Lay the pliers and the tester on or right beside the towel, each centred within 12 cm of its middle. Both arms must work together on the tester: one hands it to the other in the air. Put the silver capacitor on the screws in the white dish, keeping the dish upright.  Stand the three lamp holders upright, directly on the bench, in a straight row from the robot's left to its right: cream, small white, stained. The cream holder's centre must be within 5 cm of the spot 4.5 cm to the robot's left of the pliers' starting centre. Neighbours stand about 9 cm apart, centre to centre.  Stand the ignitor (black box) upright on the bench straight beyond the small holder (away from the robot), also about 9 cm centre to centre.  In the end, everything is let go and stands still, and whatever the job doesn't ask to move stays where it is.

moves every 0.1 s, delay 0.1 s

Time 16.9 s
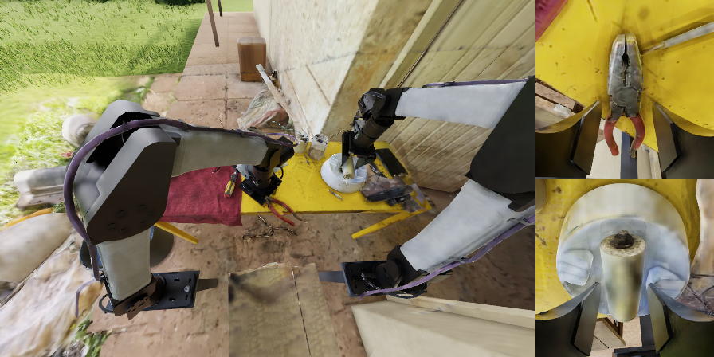C557 R577611338504598518598500480053 L498625308491599508563499578057

R499471498
R499471495
R499471493
R499471493
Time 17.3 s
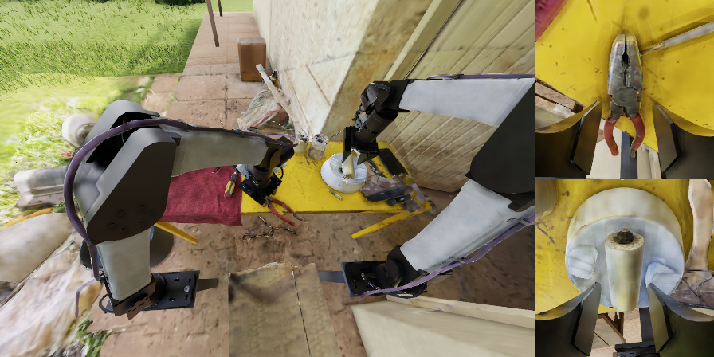C557 R577606340504598518598500480053 L498625308491599508563499578057

R499473492
R499475492
R499477493
R499477493
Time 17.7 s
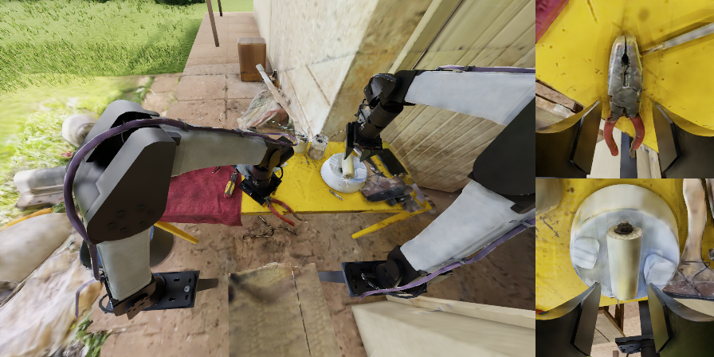C557 R577602339504598518598500480053 L498625308491599508562499578057

R499477494
R499479494
R499482494
R499484494
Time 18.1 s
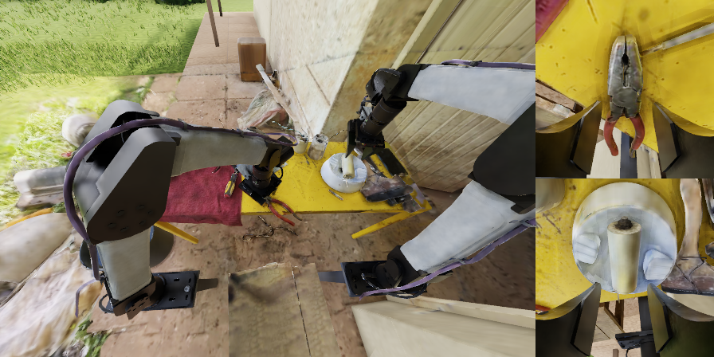C557 R577600339504598518598500480053 L498625308491599508562499578057

R499485494
R499486495
R499486496
R499487497
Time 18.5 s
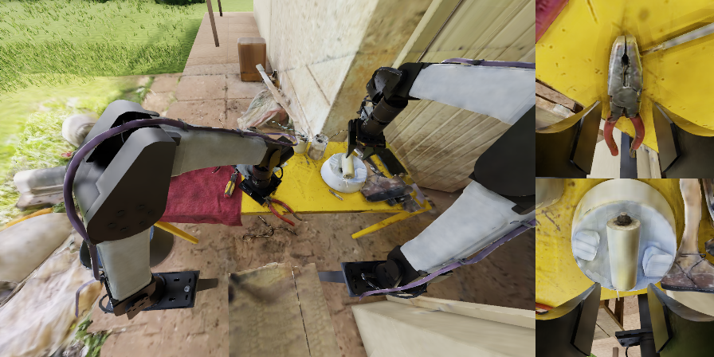C557 R577597338504598518598500480053 L498625308491599508562499578057

R499492498
R499497498
R499502498
R499502499
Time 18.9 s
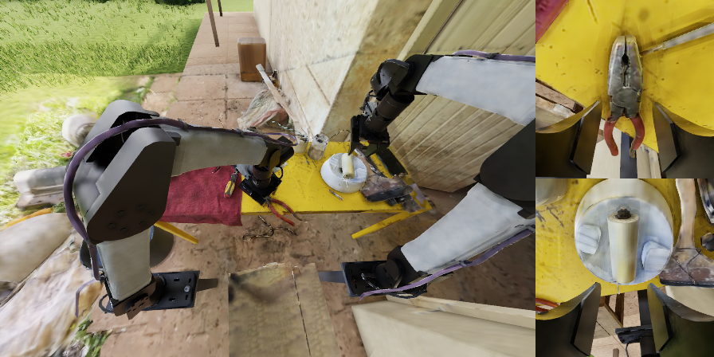C557 R577595338504598518598500479053 L498625308491599508562499578057

R500502500
R500502501
R500502501
R500502500
R500502500
R500502501
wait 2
L500500500500500501460
L500500500500500501460
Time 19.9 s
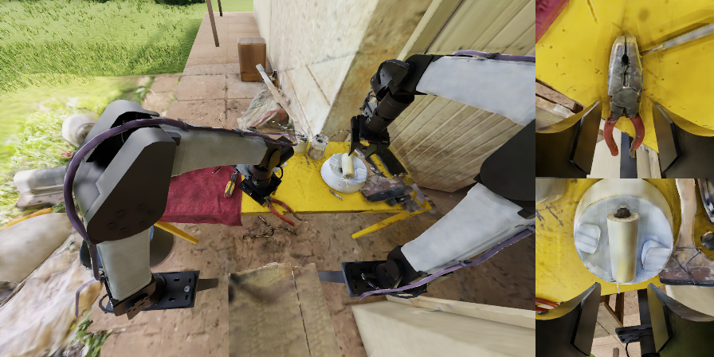C557 R577595338504598518598500479053 L498625308491599508562499578041

L500500500500500500460
L501500501500500500469
L501500501500500500469
L502500501500500500469
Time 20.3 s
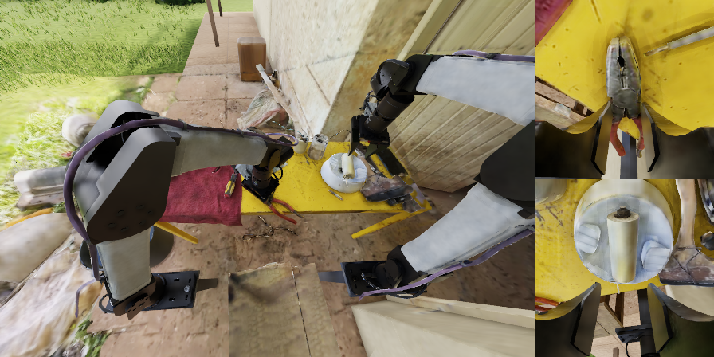C557 R577595338504598518598500479053 L497625308491599507562500578032

hold
L502500501
L502500501
L502500501
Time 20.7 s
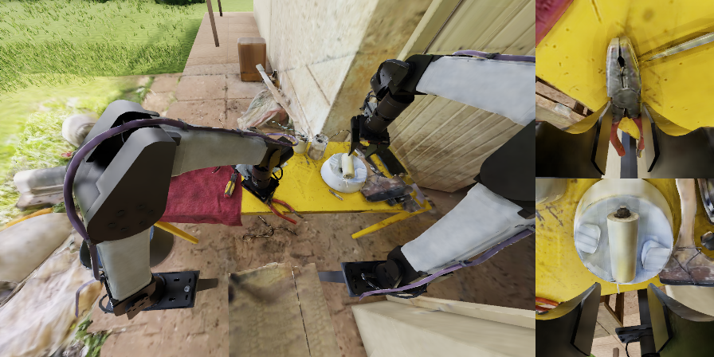C557 R577595338504598518598500479053 L497626308491599507562500578032

L502500501
L502500501
hold
hold
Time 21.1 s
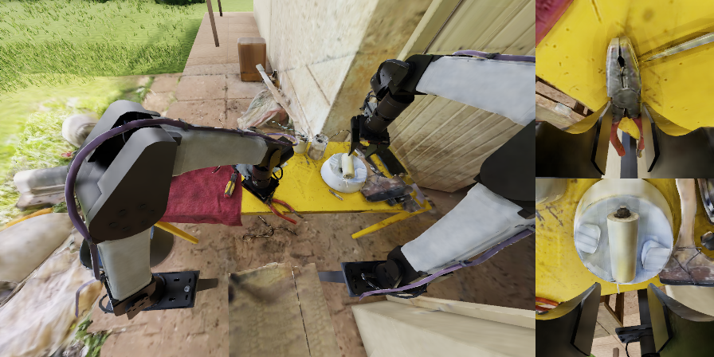C557 R577595338504598518598500479053 L497625308490599507562500578032

hold
L501489501
L502478500
R490503499 L501464500
R479504499501499500500 L500454499
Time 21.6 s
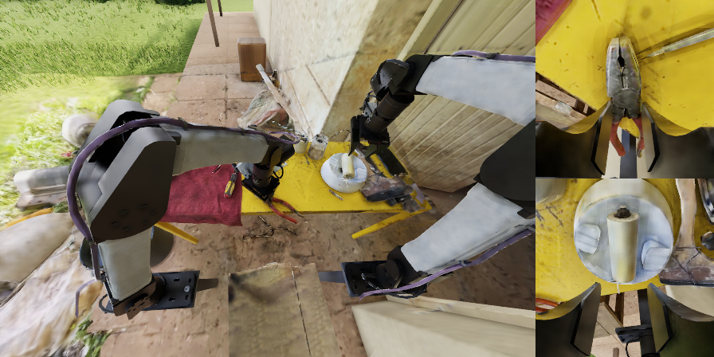C557 R577596338504598518598500479053 L498623308490599507562501579032

R467506499502499500488 L487452501501503499490
R459507498503499500488 L474451502501505499490
R467508498503501500493 L471455502502506499490
R471507499503502500500 L464461506503508498490
